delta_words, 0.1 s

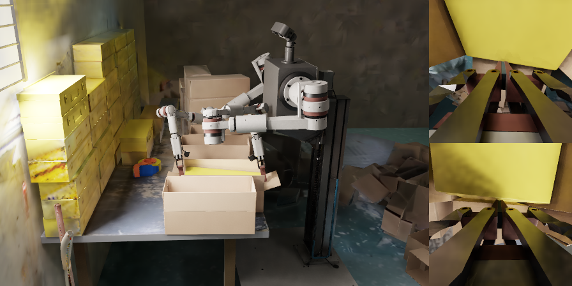R -149 792 1704, 17 93 -32, 7 -33 -94, 0. L 228 792 1693, 20 93 -31, 2 32 95, 0. Camera 922, 0 34 94, 100 0 0

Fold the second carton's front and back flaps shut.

R up 1 near 1 tipright 1 L down 1 away 1 ccw 1
